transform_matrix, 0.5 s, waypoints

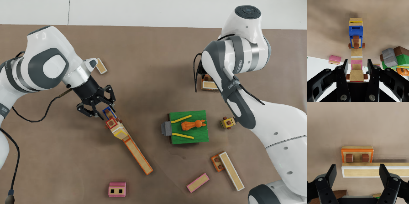R 683 -266 50, -25 -1 -97, -5 -100 2, 77. L 518 157 123, -58 -41 -70, 57 -82 1, 48. Camera 452 1 864, 15 -2 -99, 0 -100 2
right matrix: 0.968 -0.048 -0.247 0.683 -0.050 -0.999 -0.005 -0.266 -0.247 0.017 -0.969 0.050; gripper: 0.077
left matrix: 0.583 0.567 -0.582 0.518 0.395 -0.824 -0.407 0.157 -0.710 0.007 -0.704 0.123; gripper: 0.048

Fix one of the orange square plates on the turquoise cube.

right matrix: 0.965 -0.060 -0.256 0.687 -0.057 -0.998 0.018 -0.266 -0.257 -0.003 -0.966 0.041
left matrix: 0.585 0.565 -0.582 0.515 0.400 -0.825 -0.399 0.158 -0.706 0.001 -0.709 0.125
